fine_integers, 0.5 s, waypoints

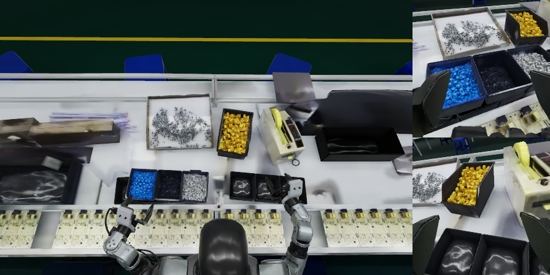R 333 -223 224, 91 32 -25, 27 -94 -21, 82. L 218 289 234, 91 -33 -26, -33 -94 4, 82. Camera 17 56 1131, 47 0 -88, 3 -100 1
33269,-22301,22403,-22474,-1278,-16703,8180,21830,28901,23369,23020,-3576,17446,8180

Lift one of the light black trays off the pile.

35574,-18096,17968,-24676,609,-14464,8180,21830,28901,23370,23020,-3576,17446,8180
